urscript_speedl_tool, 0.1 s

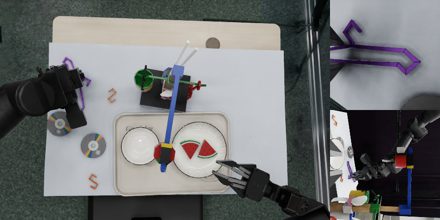R 201 685 -116, -92 0 39, 39 0 92, 21. L -230 851 157, -11 94 32, -96 -1 -29, 26. Camera 867, 8 100 6, 100 -8 0

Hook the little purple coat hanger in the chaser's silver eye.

speedl(in_tool([0.000, 0.000, 0.000, 0.00, 0.00, 0.00]), a=5) # right
rq_move(203) # right
speedl(in_tool([-0.015, 0.004, -0.052, 0.00, 0.00, 0.00]), a=5) # left
rq_move(255) # left
